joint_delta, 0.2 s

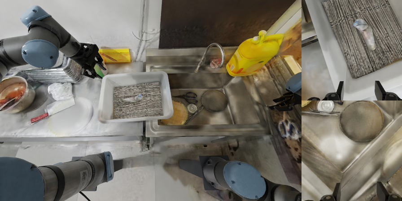R joints -125 -94 -117 -57 100 -80, 340 -699 131, 12 12 -99, 71 -71 0, 57. L joints -76 -87 -107 -78 71 123, 486 254 239, 3 -32 -95, -94 30 -13, 50. Camera 80 -8 757, 42 0 -91, -1 -100 -1

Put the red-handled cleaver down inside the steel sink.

R500500500500500500501 L644458476538514534499
